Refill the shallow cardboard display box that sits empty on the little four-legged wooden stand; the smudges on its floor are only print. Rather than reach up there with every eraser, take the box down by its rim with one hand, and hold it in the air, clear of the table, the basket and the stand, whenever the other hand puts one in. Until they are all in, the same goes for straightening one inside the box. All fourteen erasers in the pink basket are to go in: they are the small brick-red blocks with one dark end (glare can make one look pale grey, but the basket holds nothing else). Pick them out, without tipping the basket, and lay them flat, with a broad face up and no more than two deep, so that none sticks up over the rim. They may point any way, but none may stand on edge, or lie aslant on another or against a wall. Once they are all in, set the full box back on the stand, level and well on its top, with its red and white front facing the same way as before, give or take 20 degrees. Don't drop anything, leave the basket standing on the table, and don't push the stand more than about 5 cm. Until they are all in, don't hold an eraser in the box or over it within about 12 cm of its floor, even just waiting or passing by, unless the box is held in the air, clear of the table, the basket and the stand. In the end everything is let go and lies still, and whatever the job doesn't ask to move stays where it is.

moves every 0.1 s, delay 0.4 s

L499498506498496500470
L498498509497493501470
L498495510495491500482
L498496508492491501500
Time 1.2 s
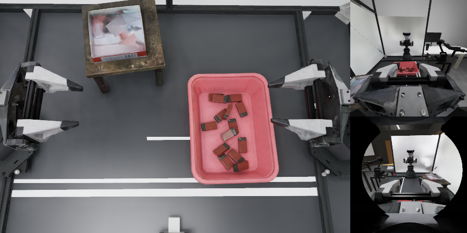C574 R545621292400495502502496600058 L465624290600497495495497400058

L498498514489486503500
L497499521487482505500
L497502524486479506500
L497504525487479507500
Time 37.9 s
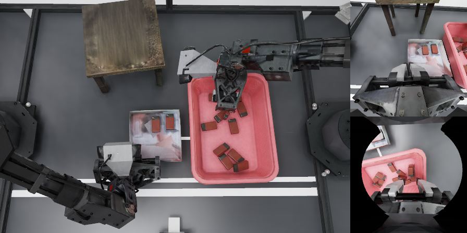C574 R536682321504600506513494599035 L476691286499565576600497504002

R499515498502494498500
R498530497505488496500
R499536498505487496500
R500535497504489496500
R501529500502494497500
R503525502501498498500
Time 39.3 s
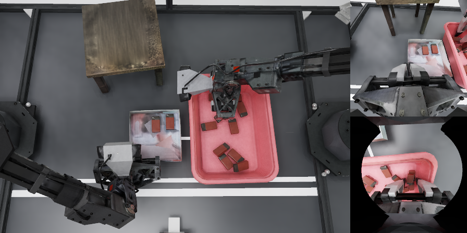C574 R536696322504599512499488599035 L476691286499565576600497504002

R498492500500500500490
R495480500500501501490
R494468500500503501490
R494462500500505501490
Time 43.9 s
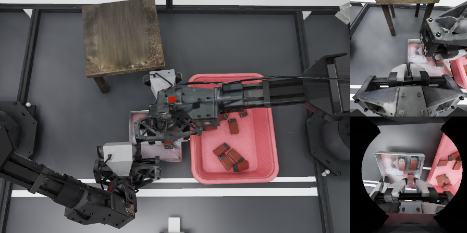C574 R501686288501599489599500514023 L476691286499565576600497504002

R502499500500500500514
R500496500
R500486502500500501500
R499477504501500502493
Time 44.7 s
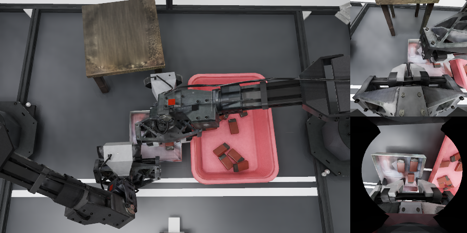C574 R502689288502599488599500513035 L476691286500565576600497503002

R539484516
R531491514
R531493515502499501500
R536495515
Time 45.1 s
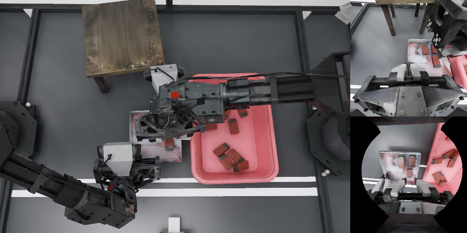C574 R504679289502599489599499514027 L476692286499565576600497504002

R542495516502499501500
R534496513
R534497514502500501509
R538498514502500501509
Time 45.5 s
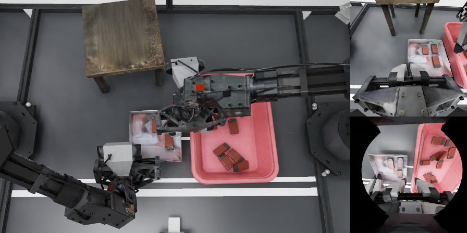C574 R515677292502600491599499514027 L476692286499565576600497504002

R541499515502500501506
R533499512
R528504510502499500500
R525508508
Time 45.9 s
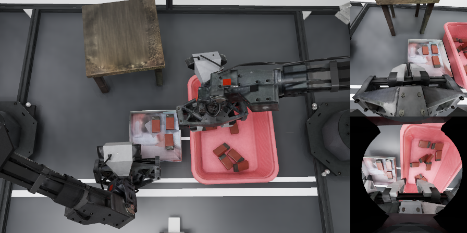C574 R525677295502600492599499515030 L476691286499565576600497504002

R522509507
R519508506
R516506506
R514506505
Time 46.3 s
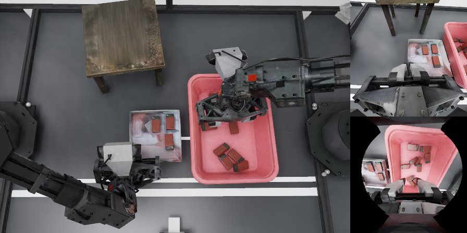C574 R537678298501600495599500515035 L476691286499565576600497504002

R513505505
R513505505
R513505505501500499500
R512505505
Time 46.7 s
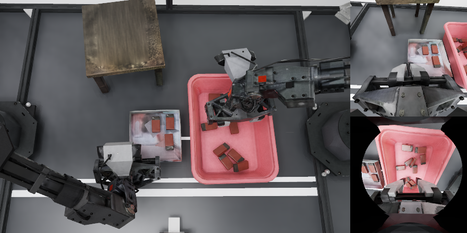C574 R542680299501600495599500515035 L476691286499565576600497504002

R509504504
R507502504
R506501504
R506501503
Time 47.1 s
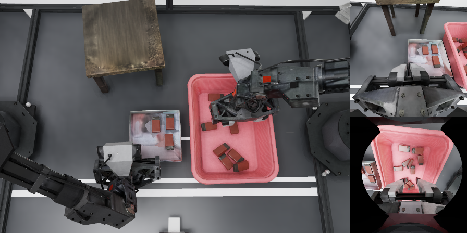C574 R545682300501600495599499515035 L476691286499565576600497504002

R506501503
R506501503
R504501503
R502501502
hold
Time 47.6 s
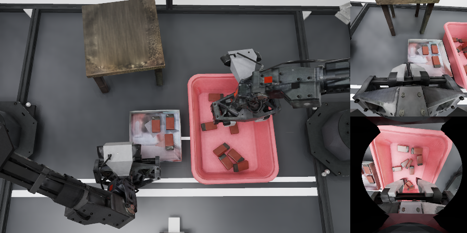C574 R546682300501600496599499515035 L476691286499565576600497504002

hold
hold
hold
R501515497500499499500
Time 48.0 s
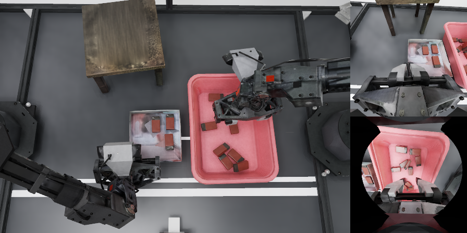C574 R547682301502600496599499515035 L476691286499565576600497504002

R501530495
R501529495
R502529495501499498500
R502530495
R501529495
R502526496
R501519497
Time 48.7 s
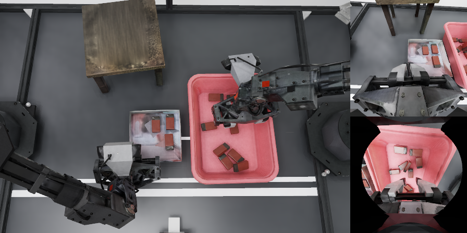C574 R547689301501600496599499515035 L476691286499565576600497504002

R503515496
R503511496
R503508496
R501503498500499499477
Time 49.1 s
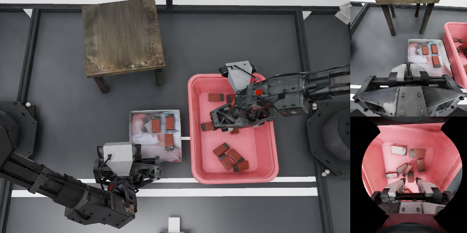C574 R547697300501600497599499516035 L476691286499565576600497504002

R501501500500500500477
R501501500500500500487
R501501500500500500492
R497485498500500500492
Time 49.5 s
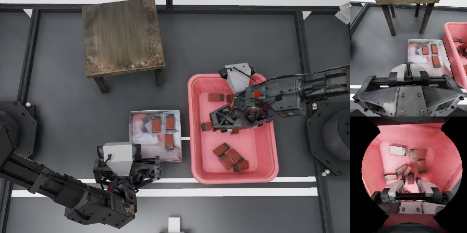C574 R547699300501600497599499516031 L476691286499565576600497504002

R495470498500500501492
R494451498
R494440498
R488450496500500500490
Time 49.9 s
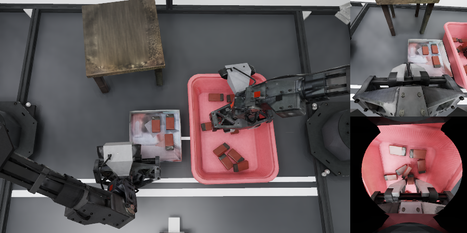C574 R547699300501600497599499516022 L476691286499565576600497504002

R481464494
R484481494
R490492495
R495498496
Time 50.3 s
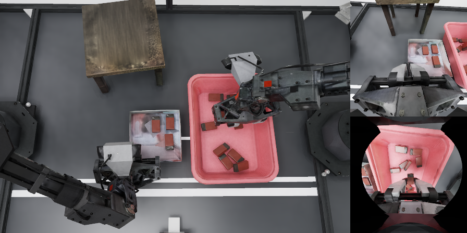C574 R546684301501600497599499516022 L476691286499565576600497504002

R495500497
R496500497
R496500497
R497500497
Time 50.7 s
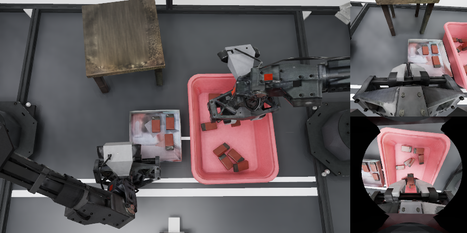C574 R543677300501600497599500516022 L476691286499565576600497504002

R498501498
hold
hold
hold
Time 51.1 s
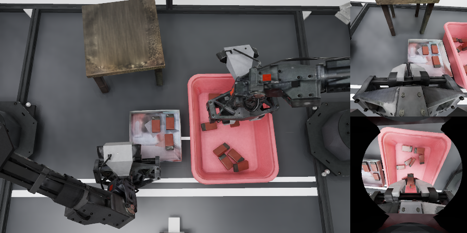C574 R542677299501600497599499516022 L476691286499565576600497504002

hold
R484500500
R470500501501501500490
R461500501
R471500501
R470499501500501500490
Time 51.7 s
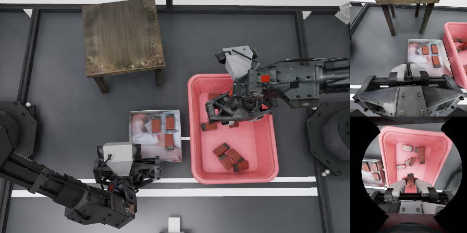C574 R542677299501600497599499516022 L476691286499565576600497504002

R465499502500502500490
R460498501500502501490
R471498501
R470498500501501501490
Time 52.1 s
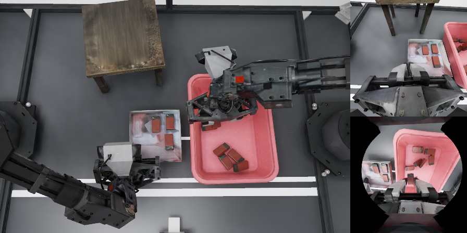C574 R530677299502600498599499515022 L476691286499565576600497504002

R465498501501502500490
R459497501501502501490
R473497501
R473496502501502501490
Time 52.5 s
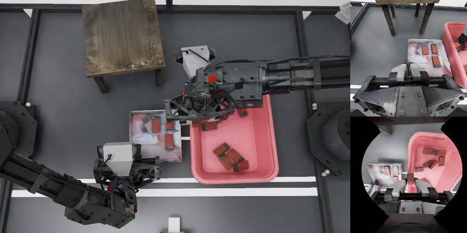C574 R519677300501600497599499513022 L476691286499565576600497504002

R466494502
R467495502501502501490
R465494501
R462494502500503502490
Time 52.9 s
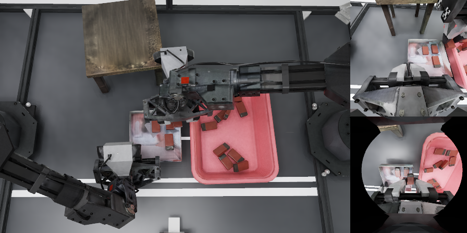C574 R506678300502600498599499510022 L476691286499565576600497504002

R472493501
R476498501501502502490
R477504501501502502490
R485514500
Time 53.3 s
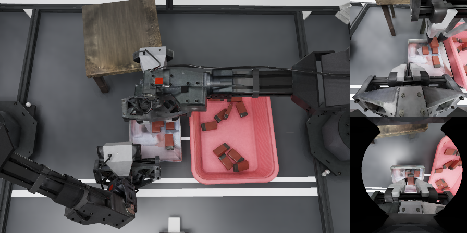C574 R494678301502600499600498508022 L476691286499565576600497504002

R495520501501501501490
R500517502
R503515502
R502509501
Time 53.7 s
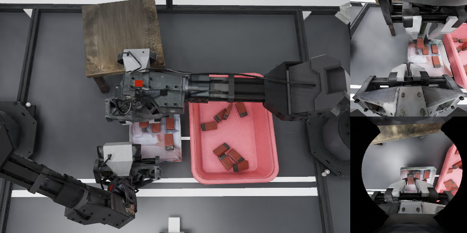C574 R486681301502600499600498505022 L476691286499565576600497504002

R502505501
R508496503
R515491505500500502490
R520491507
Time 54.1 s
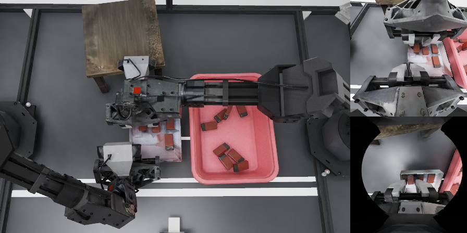C574 R484689301501600499600499505022 L476691286499565576600497504002

R520491508
R516491508
R513490508
R509490508
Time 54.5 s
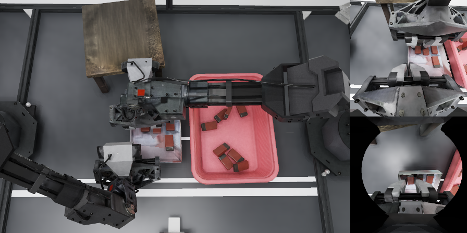C574 R487690300500600499600500505022 L476692285500565576600497504002

R506491507
R503491505501501500514
R501492502
R500482504500500501500
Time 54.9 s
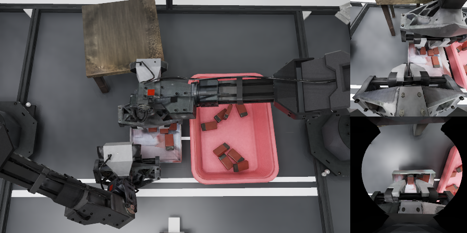C574 R491691300500600499600500505022 L476691286499565576600497504002

R500474507500500502493
R500460506500500503491
R498447505500500504494
R511452497500498504500
